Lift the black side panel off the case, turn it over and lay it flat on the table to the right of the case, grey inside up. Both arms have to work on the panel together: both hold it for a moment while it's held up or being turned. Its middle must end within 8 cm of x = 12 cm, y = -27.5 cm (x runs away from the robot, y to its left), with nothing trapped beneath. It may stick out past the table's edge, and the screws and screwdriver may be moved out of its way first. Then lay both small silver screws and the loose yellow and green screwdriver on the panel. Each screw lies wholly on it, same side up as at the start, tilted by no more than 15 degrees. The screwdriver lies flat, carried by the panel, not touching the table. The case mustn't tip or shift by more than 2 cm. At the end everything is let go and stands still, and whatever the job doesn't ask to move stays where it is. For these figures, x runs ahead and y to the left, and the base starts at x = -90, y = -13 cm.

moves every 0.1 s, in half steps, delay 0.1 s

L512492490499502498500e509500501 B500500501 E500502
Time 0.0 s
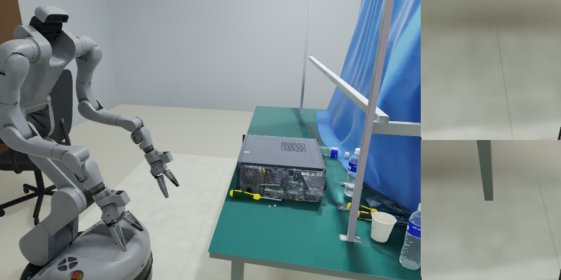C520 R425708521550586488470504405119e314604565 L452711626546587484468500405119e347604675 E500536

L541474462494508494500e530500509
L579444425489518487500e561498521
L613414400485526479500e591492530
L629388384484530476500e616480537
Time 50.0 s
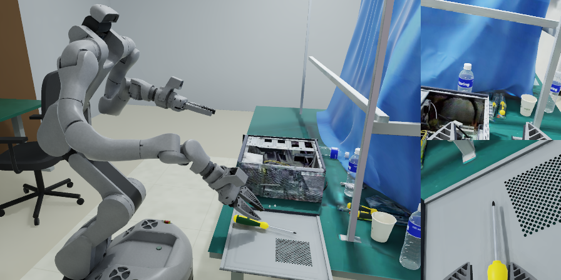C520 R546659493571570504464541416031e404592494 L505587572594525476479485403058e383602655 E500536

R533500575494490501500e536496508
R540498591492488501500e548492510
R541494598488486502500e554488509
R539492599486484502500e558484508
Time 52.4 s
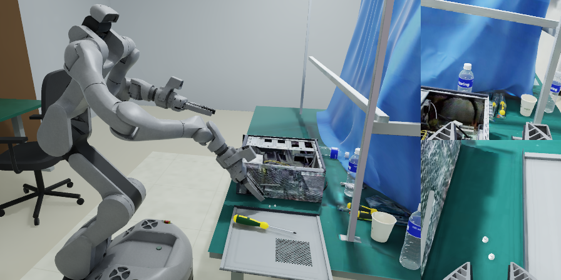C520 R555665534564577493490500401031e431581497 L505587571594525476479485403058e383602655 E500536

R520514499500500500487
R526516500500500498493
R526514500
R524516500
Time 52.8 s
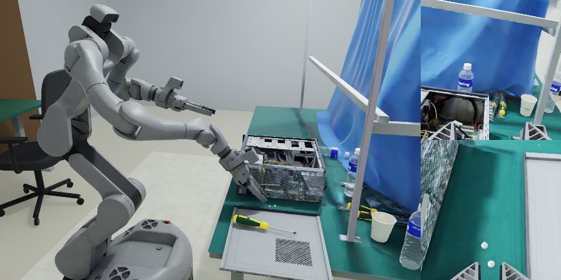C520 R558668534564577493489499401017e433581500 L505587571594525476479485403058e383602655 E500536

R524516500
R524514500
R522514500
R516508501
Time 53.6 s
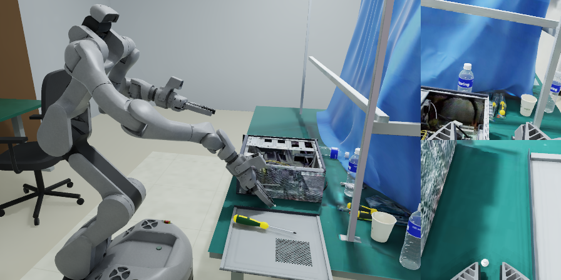C520 R565673533564577493489500401017e437581507 L505587571594525476479485403058e383602655 E500536

R504504501
R502502502
R500504500
R500504500
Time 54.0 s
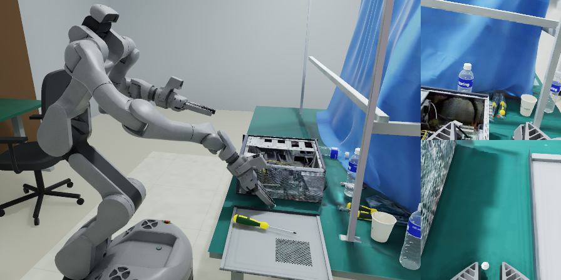C520 R566673533564576493489500401017e438581508 L505587571594525476479485403058e383602655 E500536

R500504500500500500483
R498504500500500500483
hold
hold
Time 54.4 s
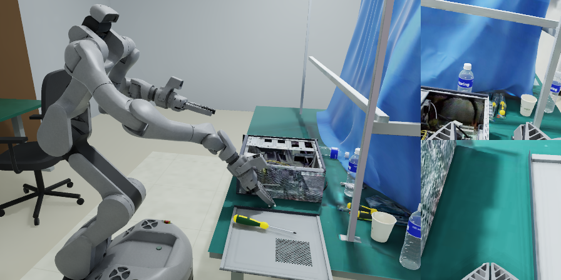C520 R566673533564576493489500401000e437581507 L505587571594525476479485403058e383602655 E500536

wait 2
R498490500
R496478501
R493472497
R495468497
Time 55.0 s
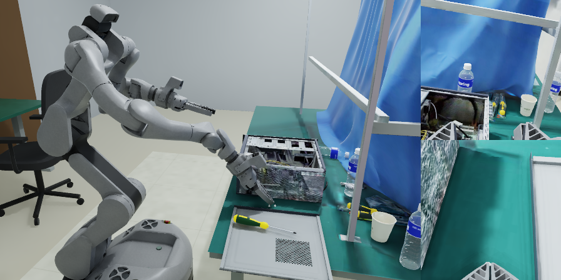C520 R565670534564576493490500401000e437581506 L505587571594525476479485403058e383602655 E500536

R497474496
R499480496
R501488496
R501492496
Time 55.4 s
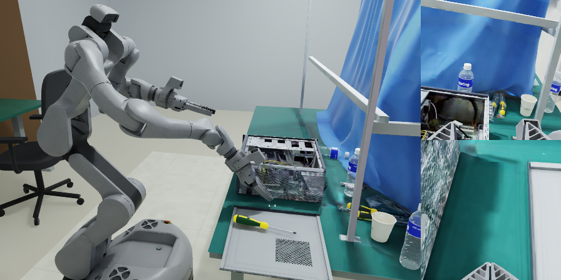C520 R564668534564576493490500401000e436580504 L505587571594525476479485403058e383602655 E500536

R504492497
R504494497
R504494497
R504494497
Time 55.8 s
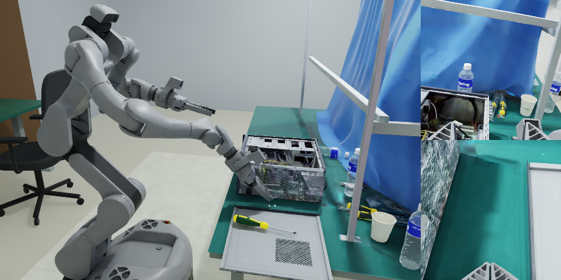C520 R564667534564576493489500401000e436580503 L505587571594525476479485403058e383602655 E500536

R502496498
hold
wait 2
R492496501
R484492501
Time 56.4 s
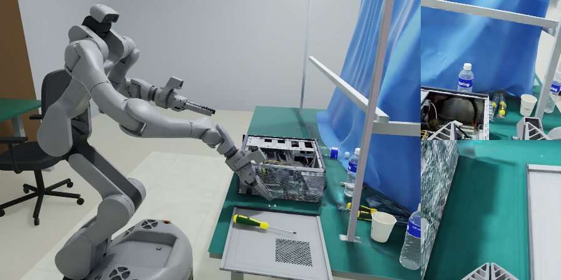C520 R564666533564576493489500401000e436580503 L505587571594525476479485403058e383602655 E500536

R480494501
R478500502
R478502502
R480502501
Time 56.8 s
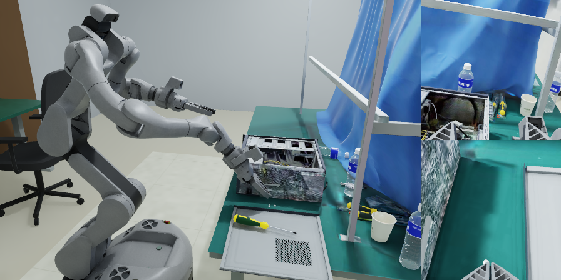C520 R561664534565576493489499401000e434580500 L505587571594525476479485403058e383602655 E500536

R482502501
R486500502
R486500502
R488502502
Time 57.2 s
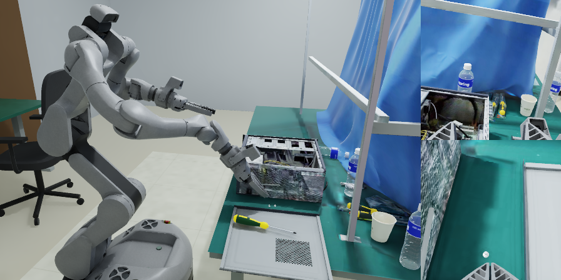C520 R558663534564576493489499401000e433580498 L505587571594525476479485403058e383602655 E500536

R488502500
R488502500
R490502500
R494502501
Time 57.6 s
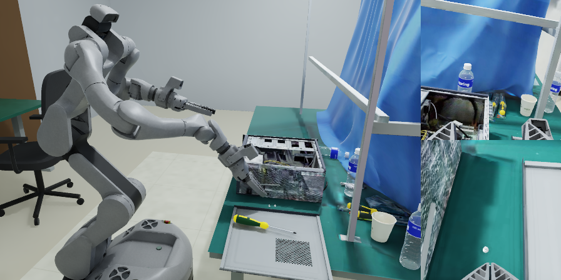C520 R556663534564576493490499401000e432580497 L505587571594525476479485403058e383602655 E500536

R494502501
R492502501
R492502501
R492502501
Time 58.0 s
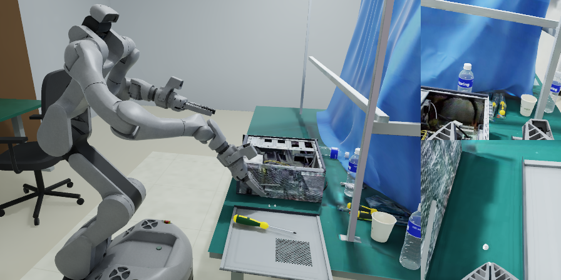C520 R556662534564576493490499401000e431580497 L505587571594525476479485403058e383602655 E500536

R492502501
R492502501
R494502501
R494502501
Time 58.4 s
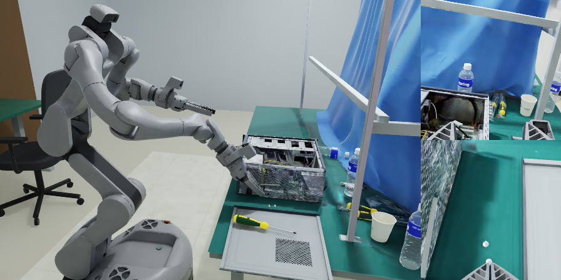C520 R555662534564576493490499401000e431580496 L505587571594525476479485403058e383602655 E500536

R492500501
R492500501
R494502501
R496502501
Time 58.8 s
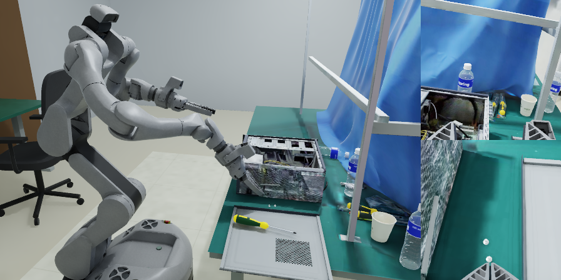C520 R554662534564576493490499401000e430580496 L505587571594525476479485403058e383602655 E500536

hold
hold
R498504500
hold
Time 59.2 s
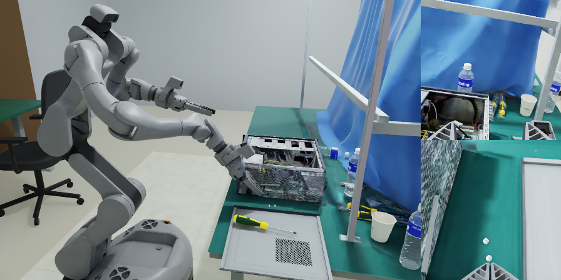C520 R553662534564576493489499401000e430580495 L505587571594525476479485403058e383602655 E500536

hold
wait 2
R508510501500500500518
R516518501500500500518
R523520502500498500514
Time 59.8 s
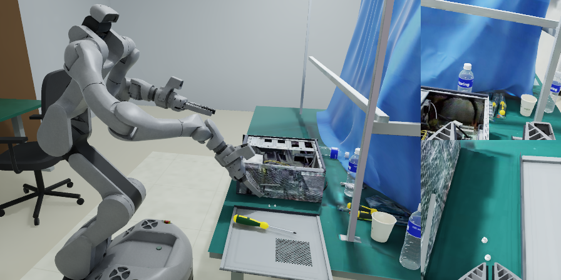C520 R554664534564576492488500401015e430581497 L505587571594525476479485403058e383602655 E500536

R523520504
R525518502
R523520504
R525518502
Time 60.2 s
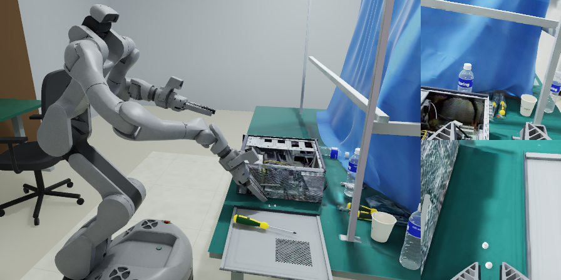C520 R558668534564577493489500401017e433581501 L505587571594525476479485403058e383602655 E500536

R525518502
R523516502
R521514504
R515508504
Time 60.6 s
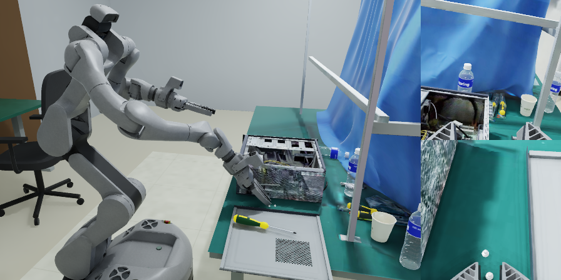C520 R562671534564577493489500401017e435581504 L505587571594525476479485403058e383602655 E500536

R513506502
R513506502
R513506502
R509504503
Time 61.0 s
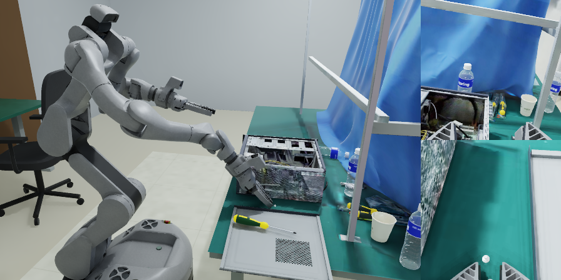C520 R564673534564577493489500401017e437581507 L505587571594525476479485403058e383602655 E500536

R504504501
R502504502
R500506502
R500506502
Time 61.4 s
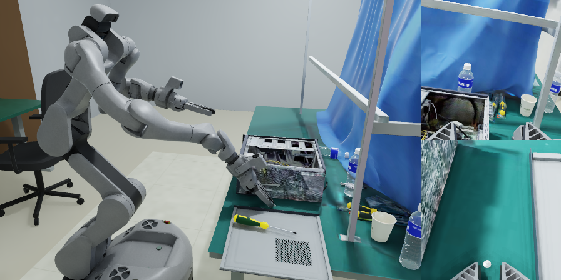C520 R565673534564576493489500401017e437581507 L504587571594525476479485403058e383602655 E500536

R498506500500498500483
R500500500500500500483 B500500500
R500500500
hold
